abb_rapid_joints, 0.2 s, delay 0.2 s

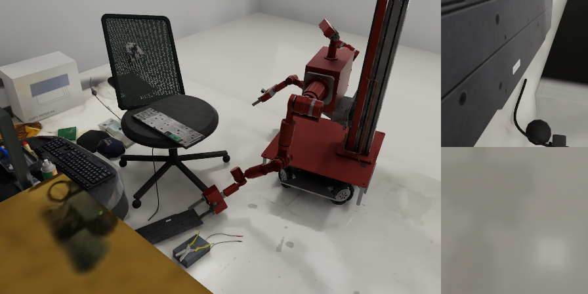R joints 111 -78 -85 -76 18 52 -9, 602 -399 200, 73 2 -68, 0 -100 -2, 94. L joints -92 -85 100 -50 -97 -53 -33, 480 662 63, 55 75 -37, 21 30 93, 93. Torso joints 121. Base. Head 27 50. Camera -342 1899 1497, 39 -73 -56, -88 -47 0
T_ROB_R: MoveAbsJ [111.5,-78.0,-85.2,-76.5,17.5,52.5,-9.2], vmax, fine, tool0;
T_ROB_R: g_MoveTo 94.0;
T_ROB_L: MoveAbsJ [-92.3,-84.5,100.2,-50.0,-96.5,-52.9,-32.9], vmax, fine, tool0;
T_ROB_L: g_MoveTo 92.6;
Set_torso [120.8];
Set_base [0.0,0.0,0.0];
Set_head [27.0,50.0];

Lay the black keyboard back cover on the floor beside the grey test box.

T_ROB_L: MoveAbsJ [-87.6,-84.1,96.4,-64.2,-110.2,-50.1,-15.4], vmax, fine, tool0;
T_ROB_L: g_MoveTo 93.6;
Set_head [26.9,50.1];
